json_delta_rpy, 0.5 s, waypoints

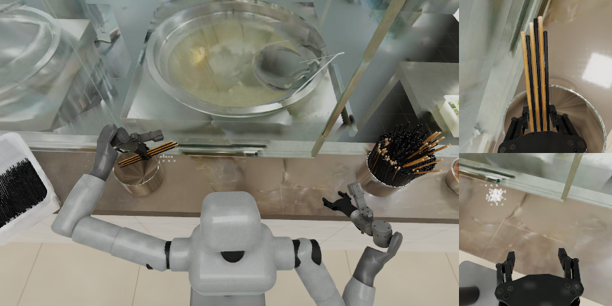R 260 -441 185, 77 27 -58, 35 -93 3, 72. L 480 379 187, 32 -20 -93, -89 -40 -23, 34. Camera -155 24 1202, 53 -2 -85, -1 -100 2

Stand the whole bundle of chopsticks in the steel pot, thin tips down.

{"left": {"position": {"x": -8.8, "y": 14.8, "z": -31.7}, "rotation": {"roll": -14.0, "pitch": -0.5, "yaw": 0.9}, "grip": 0.00}}
